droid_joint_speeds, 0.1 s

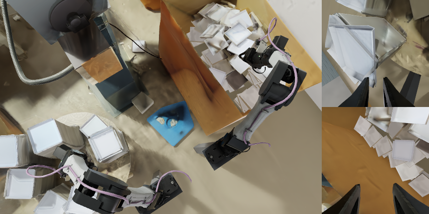R joints -59 130 82 -29 -30 1, 306 -529 236, 54 9 -84, -68 -54 -49, 40. L joints 31 115 65 -48 -34 -15, 209 430 268, -40 41 -82, 57 -59 -57, 17. Camera 146 71 1319, 16 -10 -98, -54 -84 0

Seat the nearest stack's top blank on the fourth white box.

[0.03, -0.17, -0.12, -0.03, 0.01, 0.03, 0.55, 0.00, 0.00, 0.00, -0.01, 0.00, 0.00, 0.82]
